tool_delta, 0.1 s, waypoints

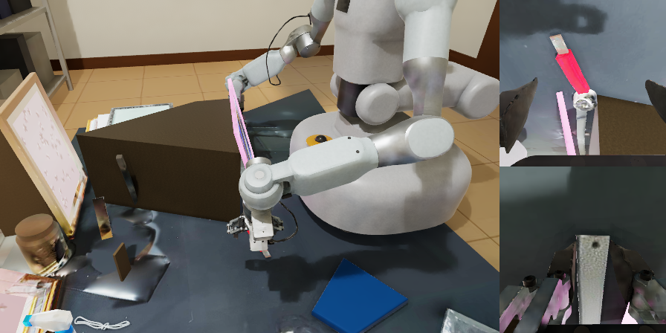R -56 804 1444, 3 98 -18, 99 -1 12, 29. L 12 691 706, -4 90 43, -100 0 -9, 92. Camera 818, 0 54 84, 100 0 0

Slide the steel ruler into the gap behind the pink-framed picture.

R480497502501501500471 L500500500500500500500
